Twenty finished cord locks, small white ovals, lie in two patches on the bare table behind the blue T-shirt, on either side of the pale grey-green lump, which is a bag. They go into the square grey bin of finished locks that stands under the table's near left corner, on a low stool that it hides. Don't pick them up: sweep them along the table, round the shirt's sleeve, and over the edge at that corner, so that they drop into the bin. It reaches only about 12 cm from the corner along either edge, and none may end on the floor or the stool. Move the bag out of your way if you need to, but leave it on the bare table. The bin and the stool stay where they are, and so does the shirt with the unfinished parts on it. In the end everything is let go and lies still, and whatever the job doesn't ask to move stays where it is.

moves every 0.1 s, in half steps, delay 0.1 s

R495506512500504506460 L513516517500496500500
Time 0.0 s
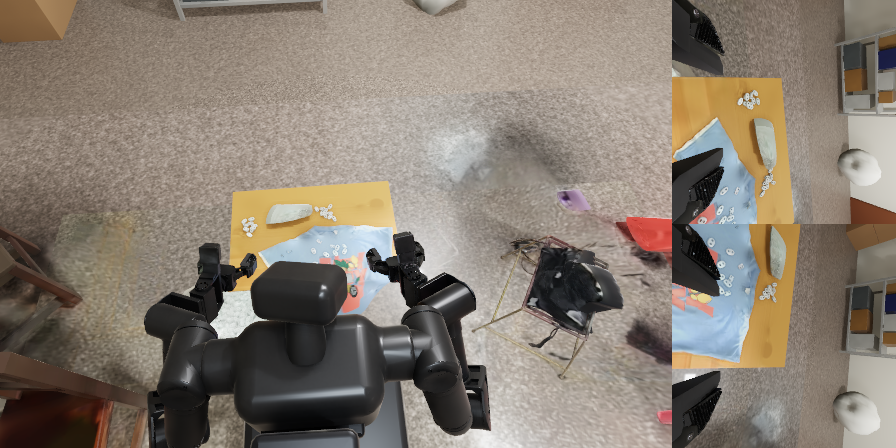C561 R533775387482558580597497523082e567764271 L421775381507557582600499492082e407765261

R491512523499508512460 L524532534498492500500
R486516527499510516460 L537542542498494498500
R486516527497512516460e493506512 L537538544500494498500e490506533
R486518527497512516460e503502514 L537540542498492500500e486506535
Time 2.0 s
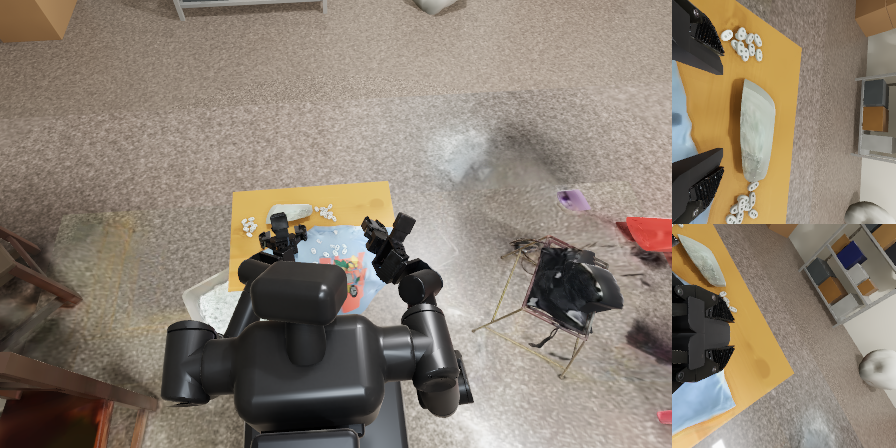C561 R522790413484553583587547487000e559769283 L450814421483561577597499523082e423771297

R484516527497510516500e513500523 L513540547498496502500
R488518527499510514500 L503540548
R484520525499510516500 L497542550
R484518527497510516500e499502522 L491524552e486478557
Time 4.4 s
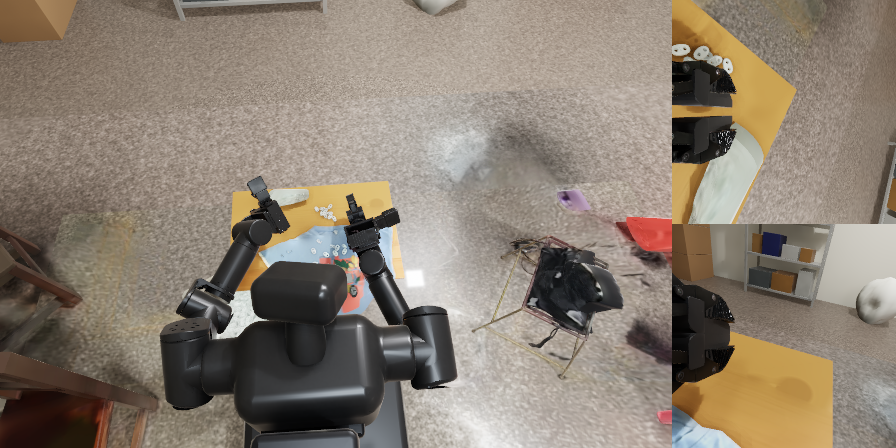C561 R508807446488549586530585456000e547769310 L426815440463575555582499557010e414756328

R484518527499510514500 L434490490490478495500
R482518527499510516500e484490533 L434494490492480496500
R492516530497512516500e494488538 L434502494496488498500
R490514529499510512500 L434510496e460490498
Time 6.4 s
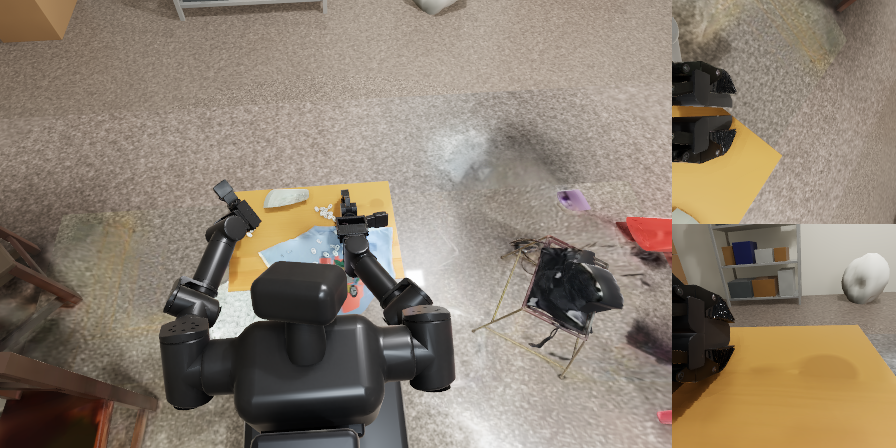C561 R502822459491548587504588453000e540761330 L399825439458579544572499570010e407753330

R500512492 L500510492
R500512494 L500512492
R500512494 L500512492
R500512494 L500512492
R500512492 L500512492
R500512492 L500512492
R476506495498492500500 L511506477496508500500
R454502497498482500500 L520500461496516500500
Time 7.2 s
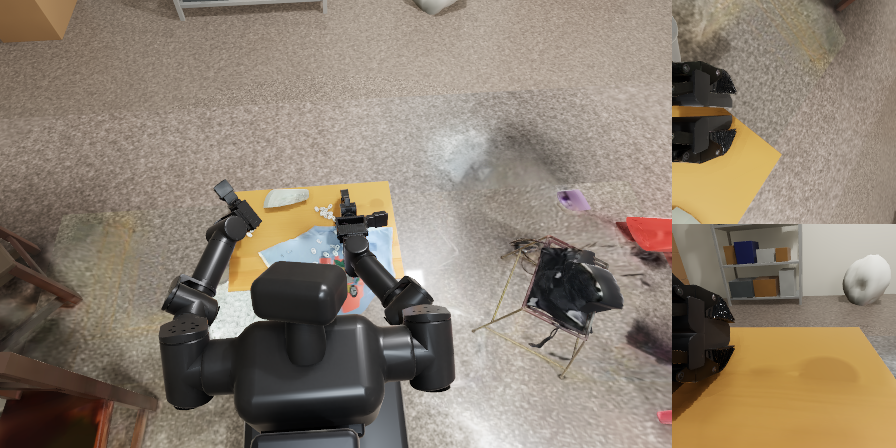C561 R502822459491548588505588453000e541761331 L399825439458579545572499569009e406752330

R436502494498474500500 L529502448498522500500
R438502492498474500500 L536502444500524500500
R439502488500476500500 L542508440498530500500
R437502486500476500500 L542506440498536500500
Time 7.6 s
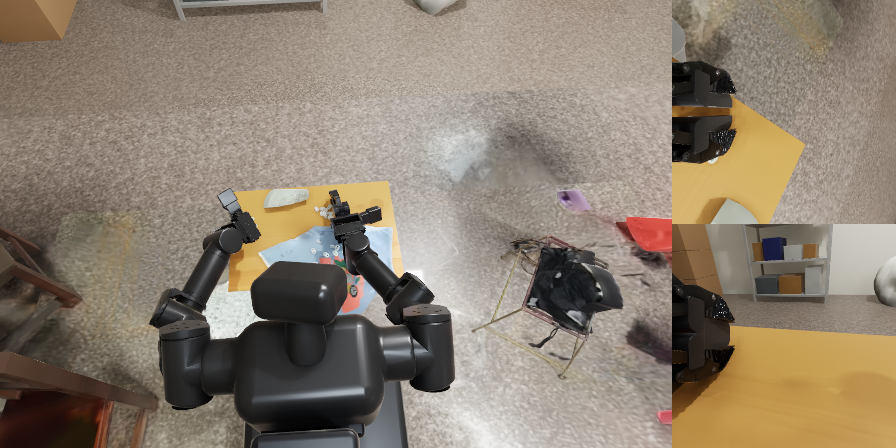C561 R490822458476548584513588454000e542759333 L406825429466580550582499557009e398756320

R437502484500474500500e509486521 L536504442500540502500
R439502482500474500500e509484523 L532504442500540502500
R441502478500476496500 L526506437498540502500
R439502474500478498500 L520504433498538500500
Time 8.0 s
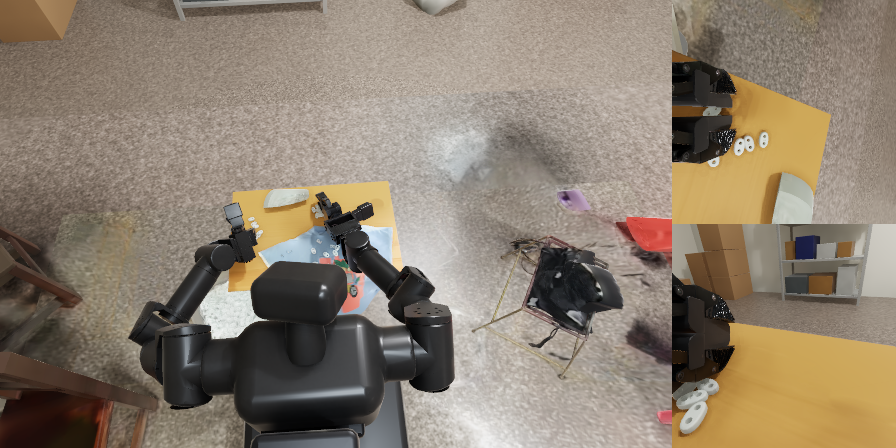C561 R477822455462548579520588457000e543757336 L414825419481580557595500532009e387755310

R440502470500478500500 L512504429498530500500
R440502468500480500500 L509506426500524502500e459486443
R440502464500482500500 L507506426500516502500e470490442
R440502462498482498500 L501504426498506500500
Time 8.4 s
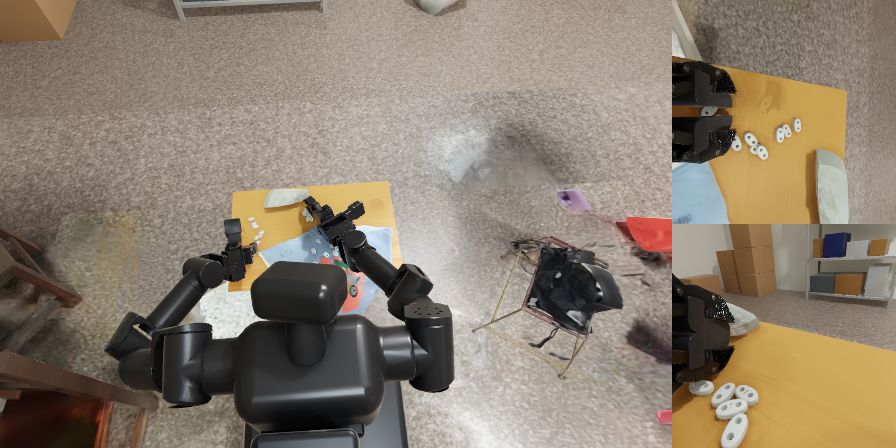C561 R466822450452548573526588460000e542756337 L416825406492579560599500513009e378751300

R440502460498484498500 L497504444
R440502458500486500500 L496504460
R441502454500488500500 L496502468
R445502455500492500500e496502498 L496502468
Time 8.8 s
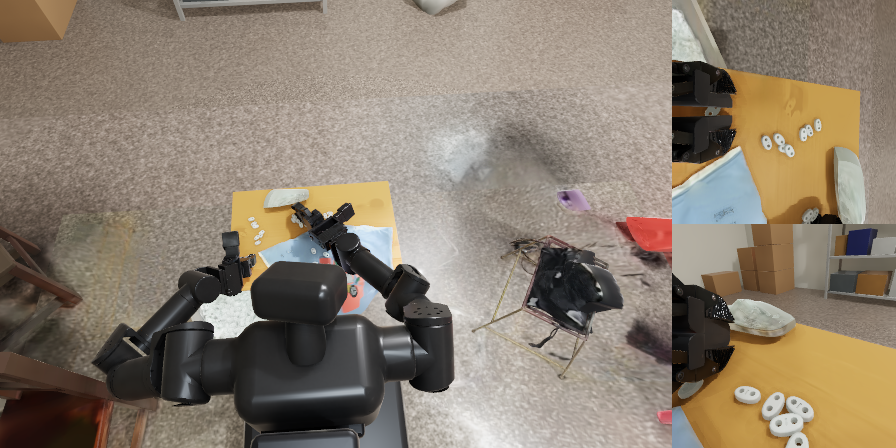C561 R456822443445548568530587462000e540757337 L416825396494580560599500511009e374749292

R445502455500494500500e494502496 L498502468
R445502453500492498500 L498502468
R478478475 L496502470
R506456494 L496502470
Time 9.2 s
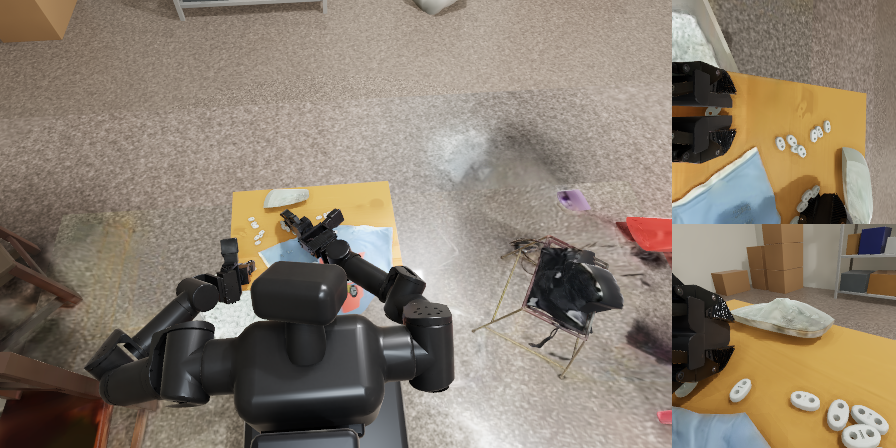C561 R446822435443549566532587463000e540758336 L416825390494580560599500511009e372747288

R547460517504510502500 L496502470500502502500
R561478520502520502500 L496502468
R564498510500522500500 L496502468500508500500
R563496512502522500500 L498502468500510500500
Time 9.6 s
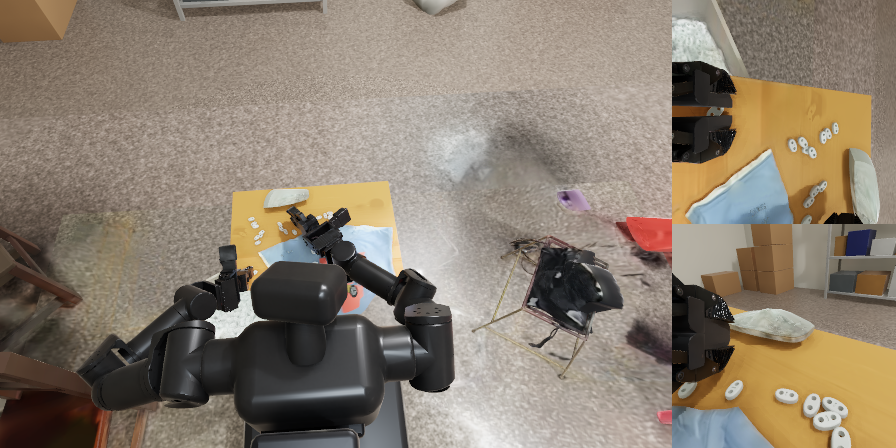C561 R454817436447549569530587461000e546759334 L415825385493580560599500510009e370745285

R567494514502524502500 L494502470498510500500e485480479
R567496512500524502500 L498502468498512500500
R567496512500522500500 L496502470500514502500
R567494514500522500500 L498502470500514500500
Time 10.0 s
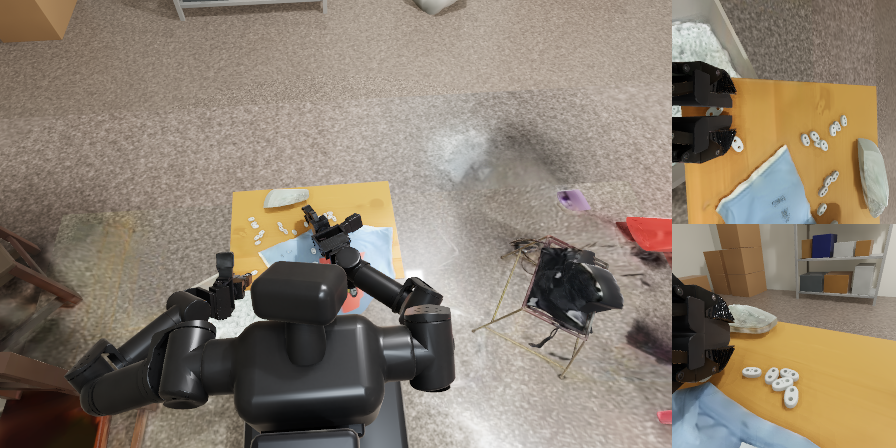C561 R469817439460549578522587456000e550762329 L415825379499580560600500501009e366739281

R567494514502522500500 L498502470500516500500
R567494514502524500500 L498502470498516502500
R567496514500524500500 L498502470498516502500
R567496514500522500500e508500495 L500502472500518500500
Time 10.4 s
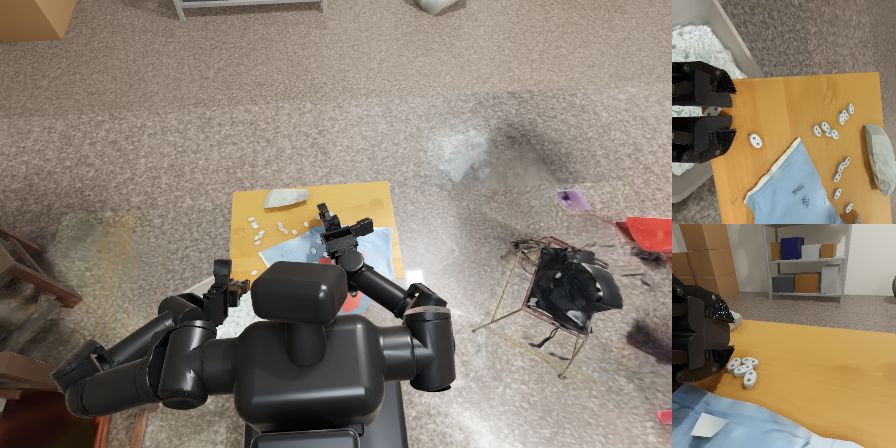C561 R483817442474549583515587453000e552763326 L415825374506580560600500490009e362733279

R567494514502522500500 L498502474500518500500
R569496514502524500500 L498502474498516500500
R561496512502522502500 L499502476498516500500
R551494513502518502500 L499502478500514502500
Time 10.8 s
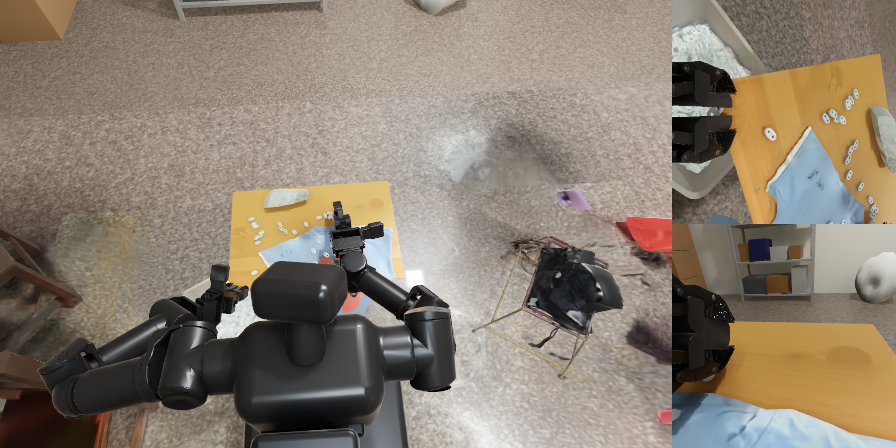C561 R495817444486549586508587452000e553763324 L414825370512580559598500480009e359727279

R541494511500514500500 L499502482500510502500
R520468505500508500500 L503472484500506500507
R504440502 L503442488500502500507
R498450506 L500454496500500500505
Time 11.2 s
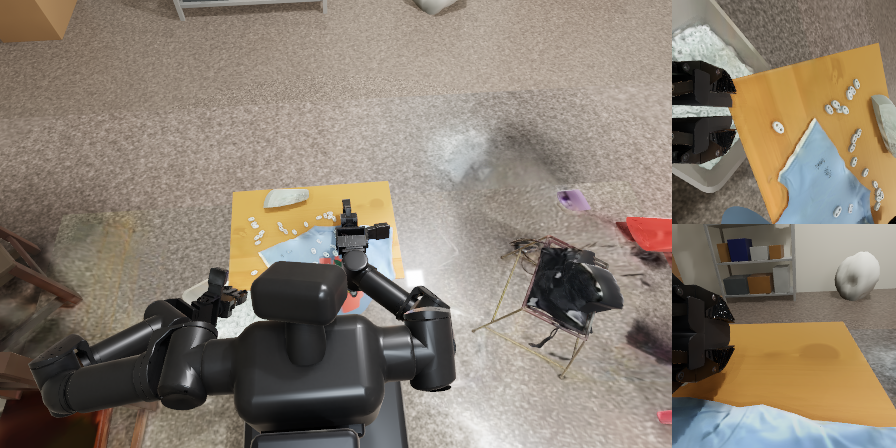C561 R504815445495550586503587450000e553764324 L415822366516580558596500473012e356720280

R498476506 L500486498
R500496502 L500502496
R498496500
R498496500
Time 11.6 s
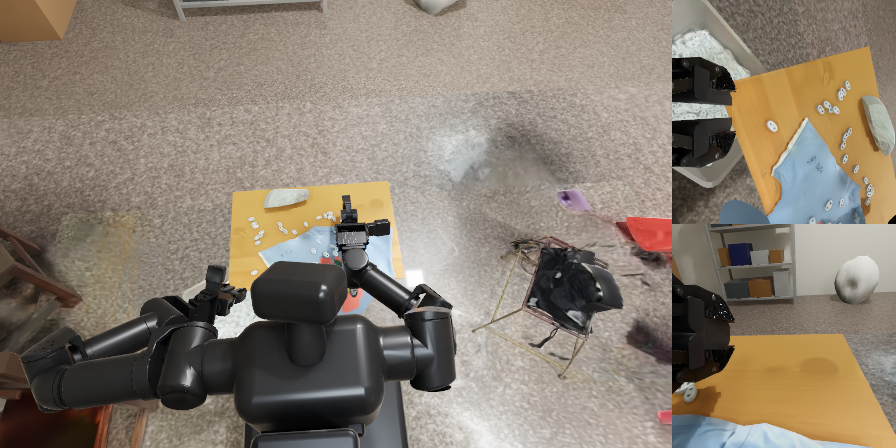C561 R503810446495549587503587451000e554763324 L415818366516580558596500473015e354715282

hold
hold
hold
R498514498502508500500 L503500524500500500494
R496532496500516500500 L505502550500500500494
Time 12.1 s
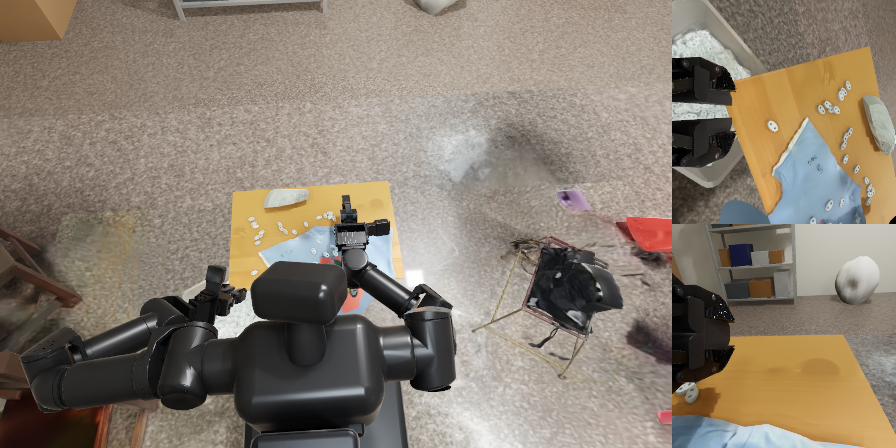C561 R503810446495548587502588452000e553763324 L415818366516580557596500473015e355717282

R491546489498520500500 L505496574502498498495
R495544492500520500500 L505494580
R496544494500512500500 L505494578
R498546498 L505494576
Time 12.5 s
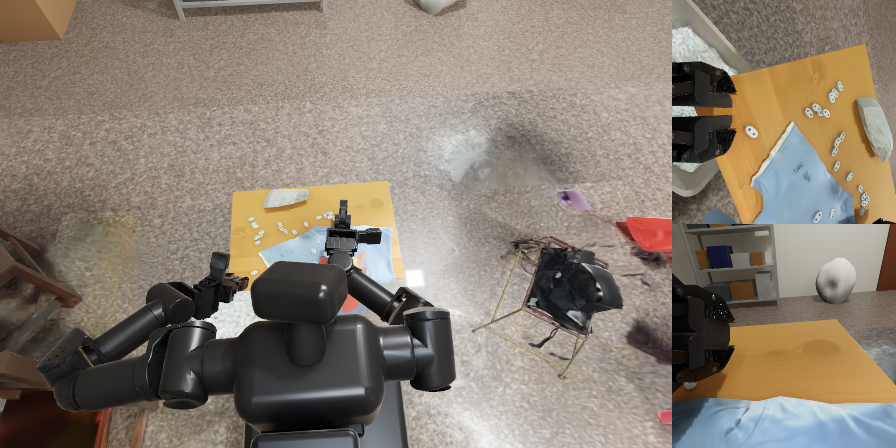C561 R502816445505547588497588453000e543765324 L416819376516581557596500473009e358727283

R496532502e493492516 L505496574
R484516503498498500500e497490520 L505496574504498500500
R461502508498492498500 L506496572
R447504509500488500500 L506498570
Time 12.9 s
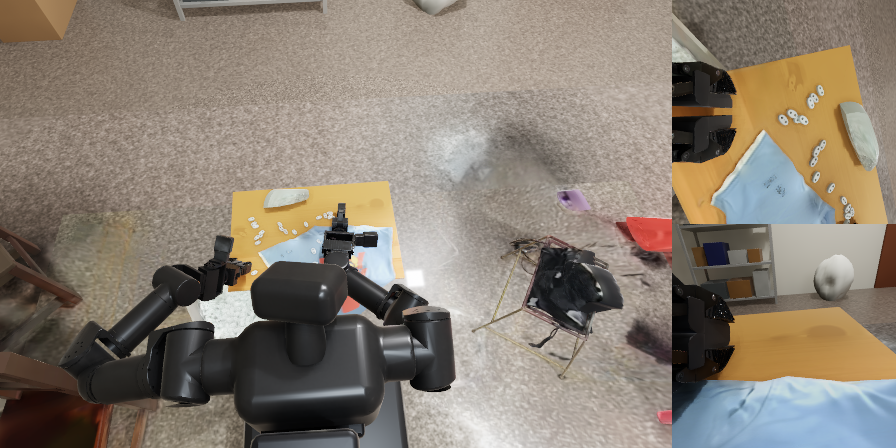C561 R500822445506548587497588452000e539763326 L417820391516580558597500474009e365737290

R431502508500484502500 L506498572
R434504504498484500500 L506496572500498500500e537536548
R434504500498478500500 L508496573e539532550
R430502498500472502500e517488521 L507494575
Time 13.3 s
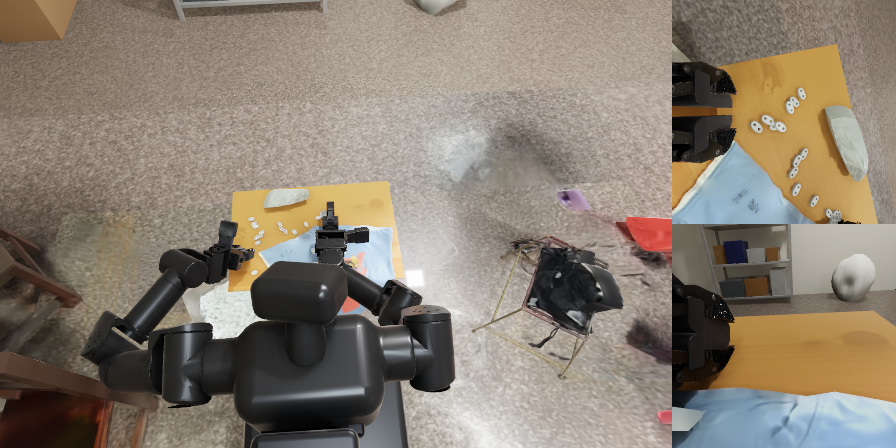C561 R490822447499548588501588452000e536762329 L418820402515581557597500474009e370743298

R440502496500472500500e521488521 L503496574
R436502492500474498500 L506498570502498500500
R433502486498474500500 L506498570
R437502486498474500500 L508498569
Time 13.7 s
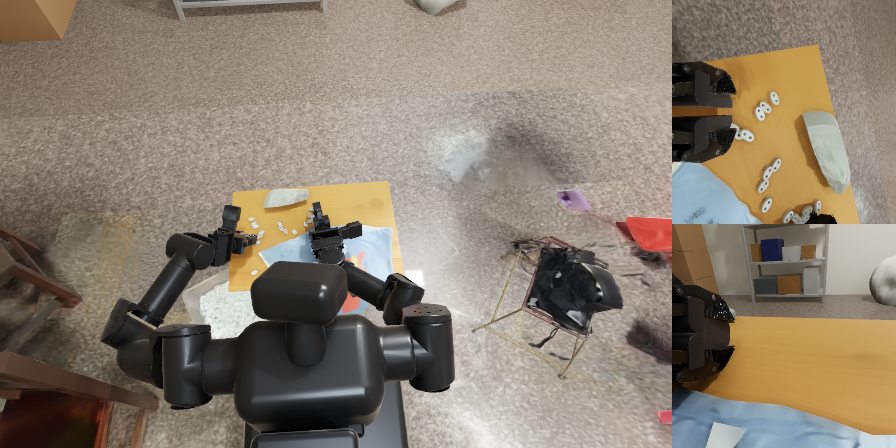C561 R476822446482548586510588453000e538760332 L419820416515580558597500476009e377747308

R439502484500472500500 L506496570
R441502482500472500500 L506496570
R443502480500474500500 L506496570502498500500
R443502478500474500500 L506498570
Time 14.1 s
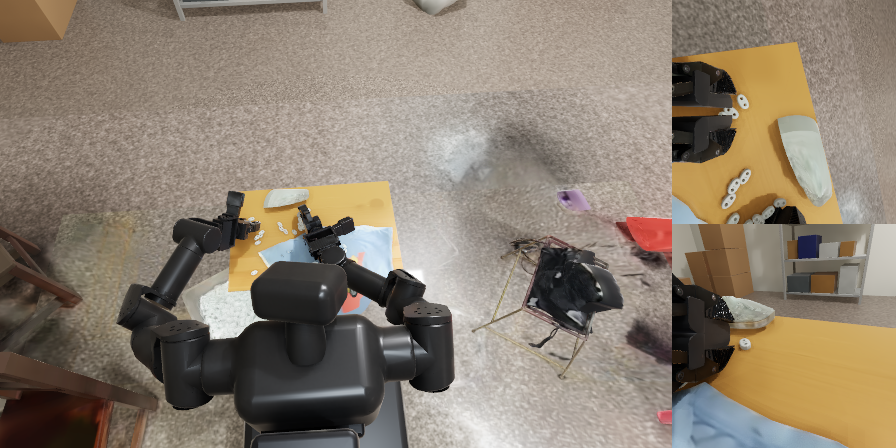C561 R462822442464548580520588456000e540759334 L420821430514580558597500476009e385746321

R441502474500472500500 L508498571
R445502475500472498500 L506496570500498500500
R481480491498484498500 L501510542
R516456507 L501524514
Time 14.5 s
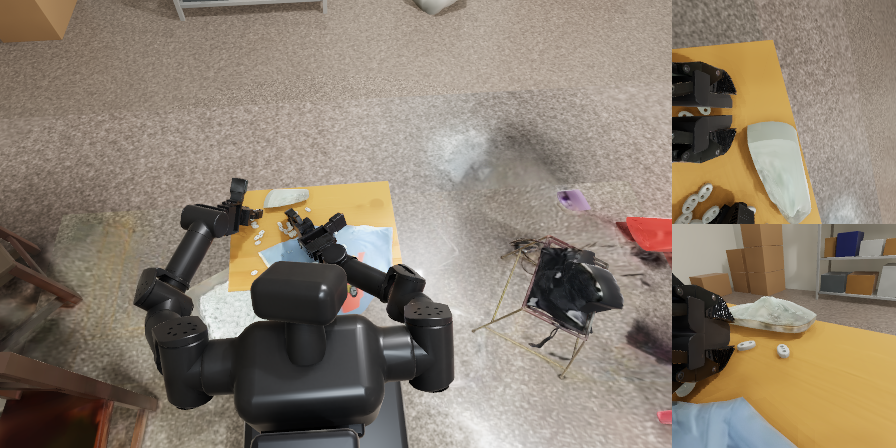C561 R451822437450549572528587460000e541757337 L421822443514580558597500477009e392744330

R545460523502510502500 L497528490
R551478525502518504500 L499518484500502500500
R555500519500522502500e514504495 L494506464500506500500
R561502520500522500500 L490504441500506500500
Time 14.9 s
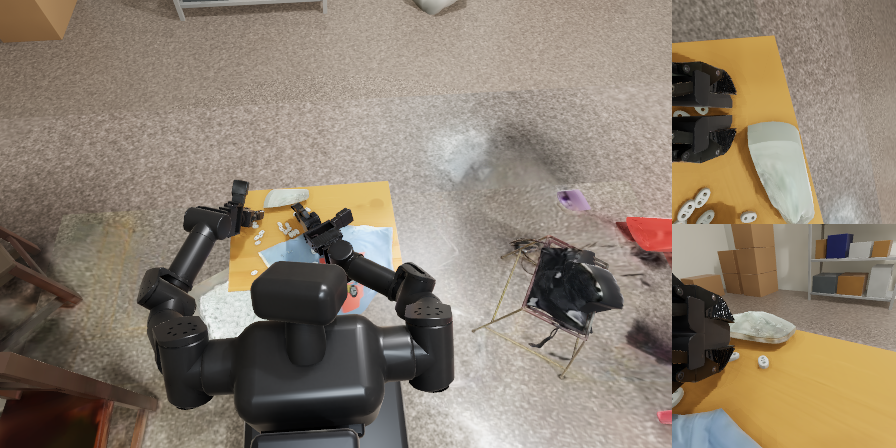C561 R460817441455548575524587458000e546757337 L421825442515580559597500476009e393745329

R545498517500516500500 L486504429e460522435
R533498512500512500500 L488504429
R529498512500512500500 L488504429498496500500
R531500512500512500500 L484504429498492500500
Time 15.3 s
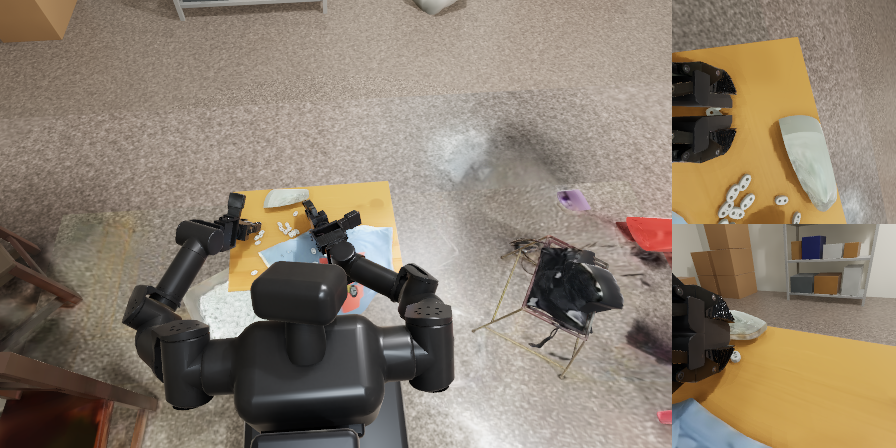C561 R469817444464549580520587456000e548757336 L420825429515580559597500475009e385749318

R529498512500512502500 L490504429500492500500
R529498510500512502500 L492504429500492500500
R529498512500510502500 L494504428500492500500
R529500512500510500500 L494502428498492500500
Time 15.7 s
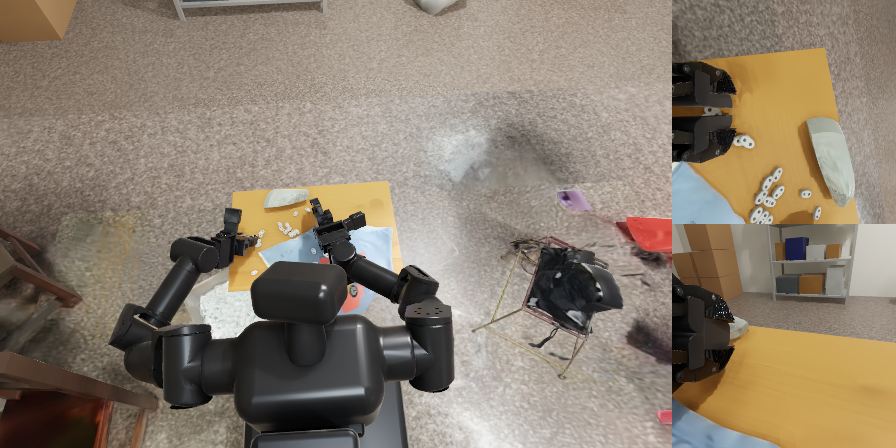C561 R475817446471549582516587454000e548758335 L418825415512580559598500481009e380750306

R533500512500512500500 L496502428498494500500
R533500512500512500500 L496504430500494500500e486502435
R529500512500512502500 L496504430e486498435
R529498512500512502500 L498504428
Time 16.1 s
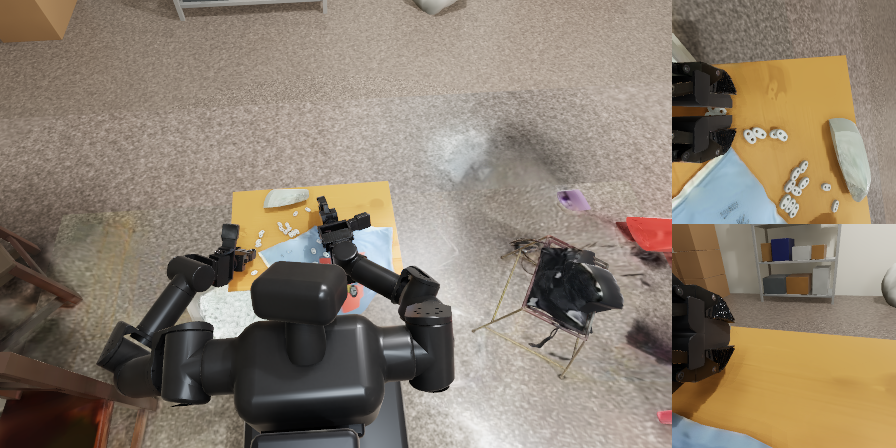C561 R481817449477548584513587453000e548758335 L417825402509580560599500485009e376750294

R527500510500512502500 L494502428
R527500512500512500500 L492504427498502500500
R527500512500512500500e500494508 L490504429
R529500512500512502500e502494508 L490502429
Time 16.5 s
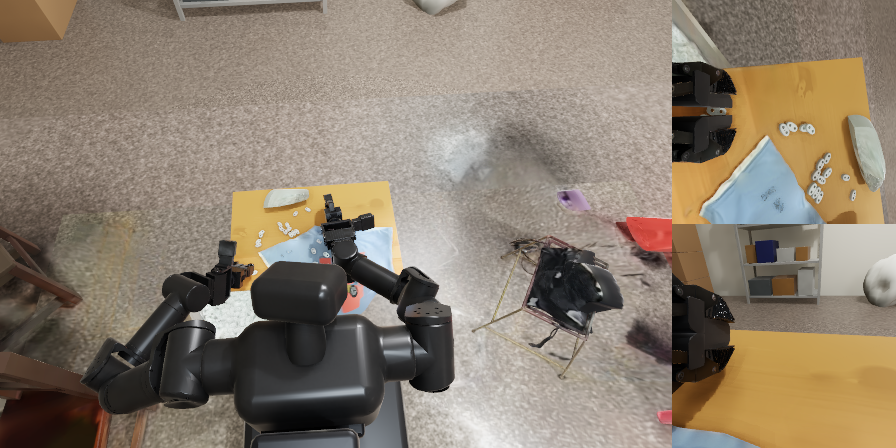C561 R487817451483548586510588453000e548758335 L417825390509580560599500485009e372747284

R529496514500510500500 L492502427500496500500
R533500512500510500500 L490502427500494500500e488474441
R531498512500510500500 L492504431498494500500e491476445
R525498512500510500500 L492504441
